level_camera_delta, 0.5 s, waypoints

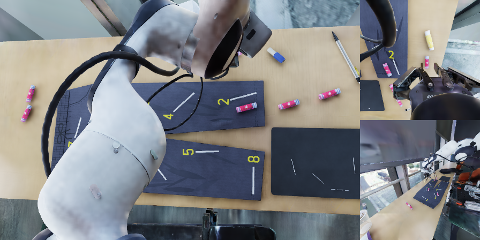R -10 808 325, 2 100 7, -6 -7 100, 36. Camera 850, -17 97 18, 99 17 0

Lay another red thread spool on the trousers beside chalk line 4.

R501527502500500500499
